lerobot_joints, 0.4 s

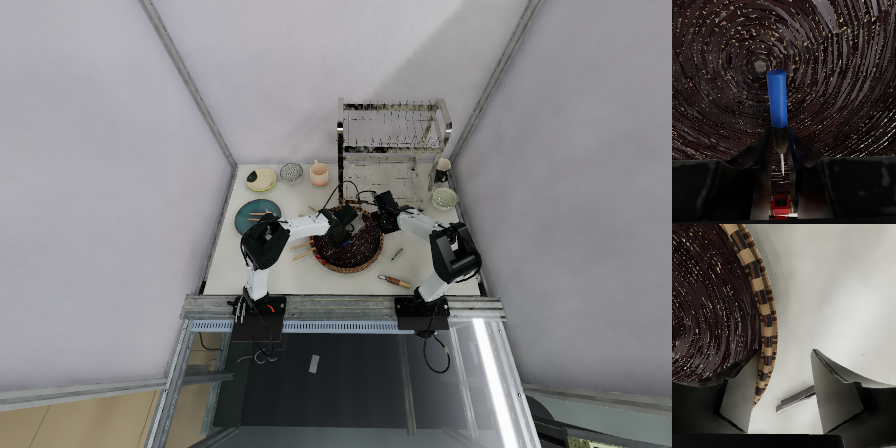R joints 24 94 54 -26 9 6, 313 -194 53, 44 2 -90, 26 -96 10, 50. L joints -50 113 75 -35 2 5, 249 7 30, 16 -25 -95, -82 -57 1, 13. Camera -190 -4 979, 50 2 -87, 1 -100 -2
{"right_j1.pos": 23.9, "right_j2.pos": 93.5, "right_j3.pos": 54.3, "right_j4.pos": -26.2, "right_j5.pos": 9.4, "right_j6.pos": 5.6, "right_grip.pos": 56, "left_j1.pos": -50.0, "left_j2.pos": 112.9, "left_j3.pos": 74.7, "left_j4.pos": -34.9, "left_j5.pos": 2.2, "left_j6.pos": 4.6, "left_grip.pos": 15}

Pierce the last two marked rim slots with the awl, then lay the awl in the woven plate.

{"right_j1.pos": 22.0, "right_j2.pos": 93.8, "right_j3.pos": 54.1, "right_j4.pos": -8.7, "right_j5.pos": -0.8, "right_j6.pos": -4.3, "right_grip.pos": 56, "left_j1.pos": -48.9, "left_j2.pos": 103.0, "left_j3.pos": 65.5, "left_j4.pos": -29.6, "left_j5.pos": 0.8, "left_j6.pos": 0.6, "left_grip.pos": 0}
